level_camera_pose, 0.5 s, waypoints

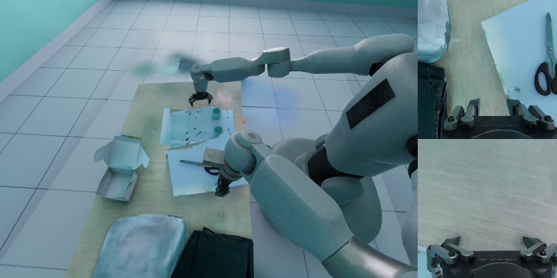R -50 875 853, -4 98 21, 98 0 19, 100. L 36 689 245, -17 98 3, 19 0 98, 43. Camera 877, 0 83 56, 100 0 0
R488719463496598521598500519100 L509672311483598503519500598043

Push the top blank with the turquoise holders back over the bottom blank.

R489713465495598521597499524099
